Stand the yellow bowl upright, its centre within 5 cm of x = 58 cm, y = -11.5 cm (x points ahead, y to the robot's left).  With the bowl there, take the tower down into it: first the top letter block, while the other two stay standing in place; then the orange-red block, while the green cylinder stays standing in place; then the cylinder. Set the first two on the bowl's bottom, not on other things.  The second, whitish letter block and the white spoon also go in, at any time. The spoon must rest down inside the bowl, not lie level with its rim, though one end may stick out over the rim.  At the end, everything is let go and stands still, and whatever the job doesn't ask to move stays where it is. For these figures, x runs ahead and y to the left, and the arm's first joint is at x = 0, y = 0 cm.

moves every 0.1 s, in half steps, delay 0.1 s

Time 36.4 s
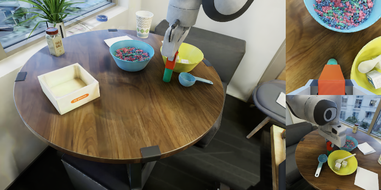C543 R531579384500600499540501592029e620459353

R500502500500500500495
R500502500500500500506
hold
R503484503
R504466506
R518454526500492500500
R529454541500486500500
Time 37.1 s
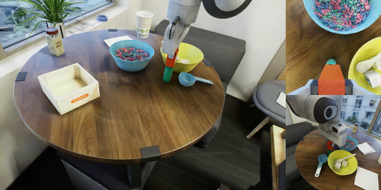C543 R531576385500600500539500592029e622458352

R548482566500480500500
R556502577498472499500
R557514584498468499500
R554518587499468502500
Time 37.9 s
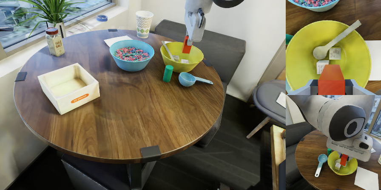C543 R550579414501600499505501600029e630460360

R502514505
hold
R499492502
R500494500
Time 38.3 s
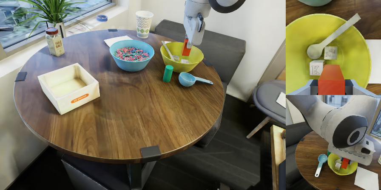C543 R551582416501600499503501600029e630463363

R501496498
hold
hold
hold
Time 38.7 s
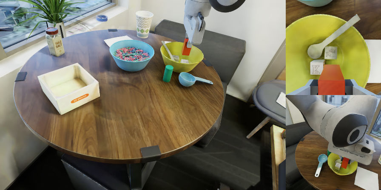C543 R551582416501600499503501600029e630462363

hold
R498520499
R496540499
R494552498
R493548502
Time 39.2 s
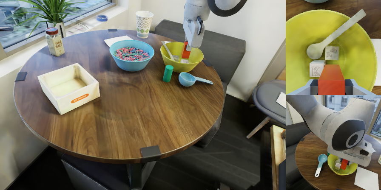C543 R551586415501600498503501600029e629464364

R495528502
R497520503
R497510501502500501514
R499506504502500501512
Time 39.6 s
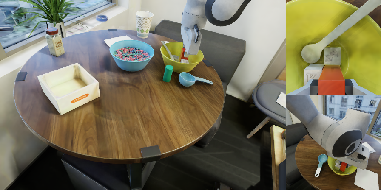C543 R550592415501600499503501600030e627467366

R497504501502500501508
R499504502
R497504501
hold
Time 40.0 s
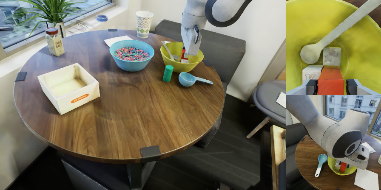C543 R550592415501600499503501600038e627468366

hold
hold
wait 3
R500474500500498500500
R500446500500496500500
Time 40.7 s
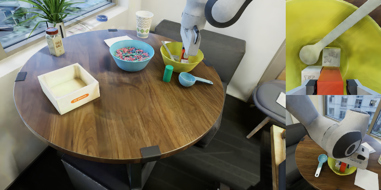C543 R550592415500600500503500600038e627467366

R496424488498488499514
R491424473498480499514
R472460444497472501508
R458488426497466501500
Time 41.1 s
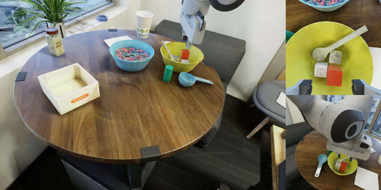C543 R547579412500600500491500600053e629461361

R446510406498460499500
R441510404500456500500
R444514412500462500500
R450516423499470502500
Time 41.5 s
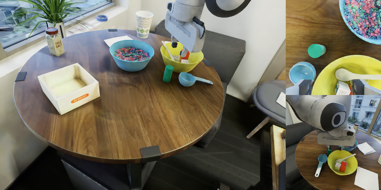C543 R536580393501600500463501593053e625460358

R471528454500482500500
R484536475500490500500
R497526497
R497508501
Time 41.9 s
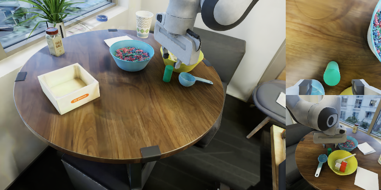C543 R530586384500600500451501587053e620463358

R501494503
R503494499
R503498497
hold
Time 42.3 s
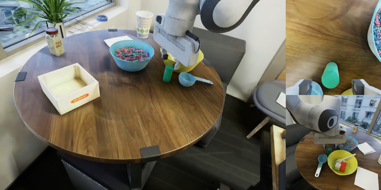C543 R530586384500600500451500587053e619464358

hold
hold
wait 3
R501522498
R501544498
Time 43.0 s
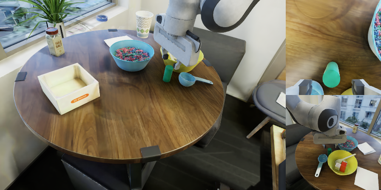C543 R530586384500600500451501587053e619464358

R498550499500500500495
R495538502500500500495
R496512505502500501493
R497506503502500501493
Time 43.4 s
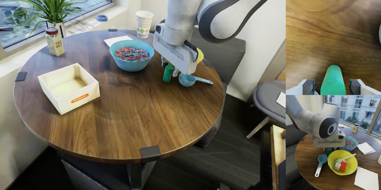C543 R530593384501600499451501587045e617468361

R499504502502502501493
R499504502500502500493
R498504499500500500493
R498504499500500500493
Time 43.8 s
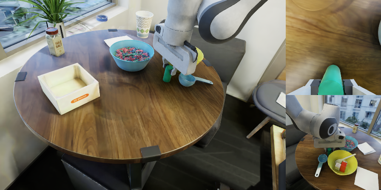C543 R530594384500600499452501588028e617468361

R498504499500500500495
R499502502500500500495
R499502502500500500506
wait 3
R500482500
R500462500
R503420503
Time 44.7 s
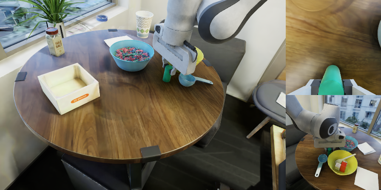C543 R530593384500600499452501587028e617467360

R507392503500498500500
R516386508500496500500
R521398512498494499500
R530432527
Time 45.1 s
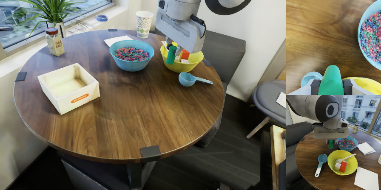C543 R531573386500600500450500587028e624458353

R535458537498496499500
R541506544
R542534546498496499500
R533562536
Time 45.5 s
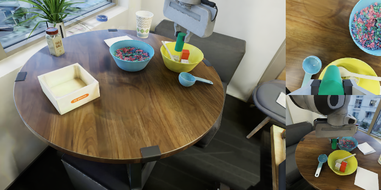C543 R538568395501600499448501585028e629455352

R523574528
R510560513
R504542506
R499514502
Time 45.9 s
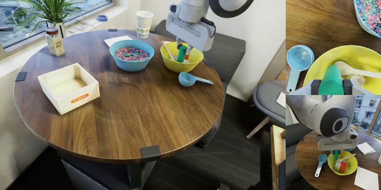C543 R543581400500600498447502585028e628460359

hold
R500494500
R500494500
R501494498
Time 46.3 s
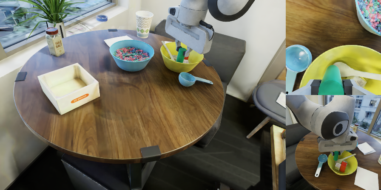C543 R542583400500600499447501585028e627461360

R501494498
R501496498
hold
hold
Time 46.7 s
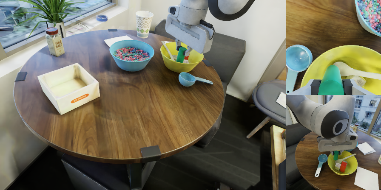C543 R542583400501600499447501585028e627461360

hold
R499520502
R499540504
R496544505
R493532506
R496510505502498501514
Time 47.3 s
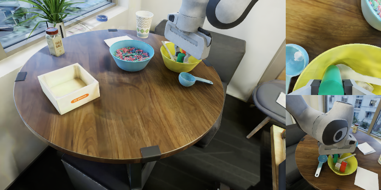C543 R542589400501600498447502585028e625464362

R499504504502498501513
R499504502502500501509
R499504502
hold
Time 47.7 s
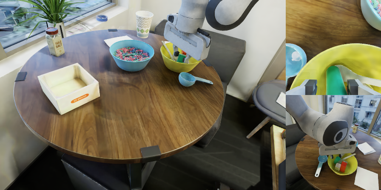C543 R542590400500600499447501585039e625465363

hold
hold
hold
hold
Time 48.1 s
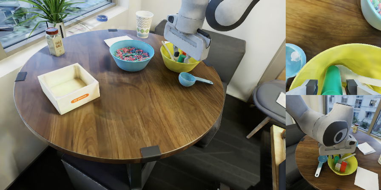C543 R542590400500600499447501585038e625464362

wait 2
R501480498
R502458494
R511426476498500499540
R521410461498500499540
R529408441498500499526
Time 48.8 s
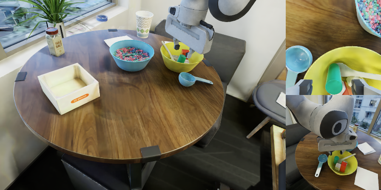C543 R543580398500600500447500585063e627459357

R534414429
R532430433
R531442443
R521460461
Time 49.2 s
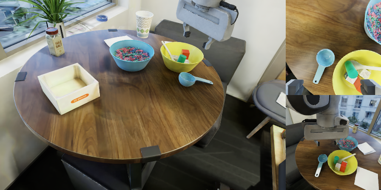C543 R547565387500600500447500585076e633447341

R517470468
R508486484
R507496494
R504502500
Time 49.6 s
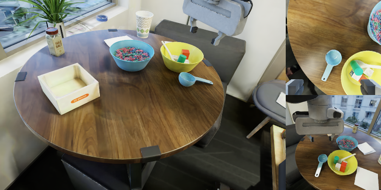C543 R550559381500600499447501585076e635443330

hold
hold
hold
hold
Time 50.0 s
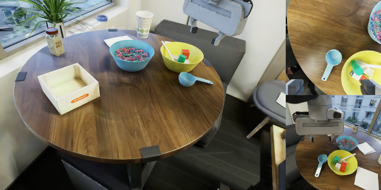C543 R550559381500600499447501585076e635443330

hold
hold
hold
hold
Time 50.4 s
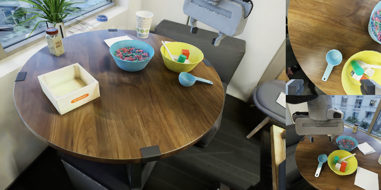C543 R551559381500600499447501585076e635443330

hold
hold
hold
hold
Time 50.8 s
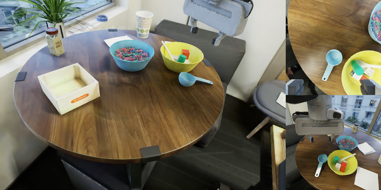C543 R551559381500600499447501585076e635443330

hold
hold
hold
hold
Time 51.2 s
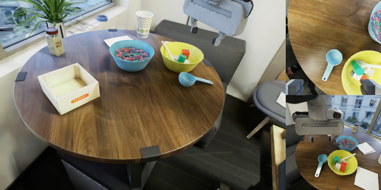C543 R551559381500600499447501585076e635443330

hold
hold
hold
hold
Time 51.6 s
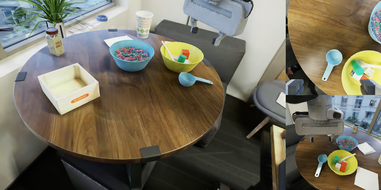C543 R551559381500600499447501585076e635443330

done
